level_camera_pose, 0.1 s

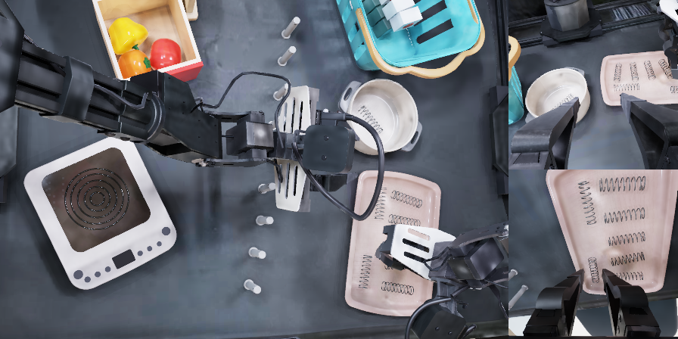R 354 656 -53, -18 98 -12, 93 13 -34, 23. L 267 592 84, 94 34 0, -5 13 -99, 41. Camera 715, 22 97 10, 98 -22 0
R589664237482598488593513466023 L567648271594534500495513401041

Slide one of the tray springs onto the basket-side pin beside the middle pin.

R588664235482598488595514472023 L567648271594534500495514401041
